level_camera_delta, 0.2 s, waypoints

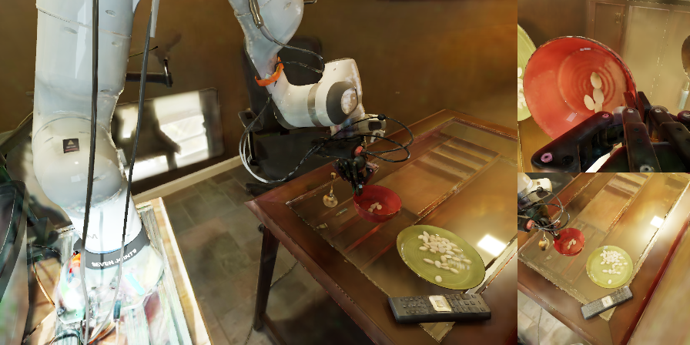R 259 502 587, 22 94 -24, -61 33 72, 4. Camera 577, -2 59 81, 100 3 0

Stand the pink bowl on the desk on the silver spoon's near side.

R490494499500499502497
